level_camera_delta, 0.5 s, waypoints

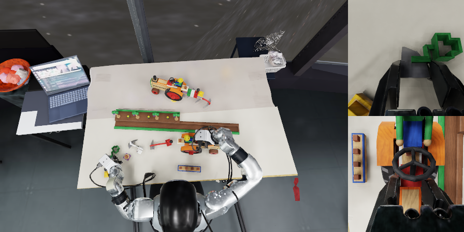R 118 892 216, -49 87 5, 7 -1 100, 26. L -372 1000 145, -48 65 59, 76 -3 65, 34. Camera 1031, -2 93 37, 100 2 0

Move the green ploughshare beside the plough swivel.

R501500500501500501518 L500501499499500500510
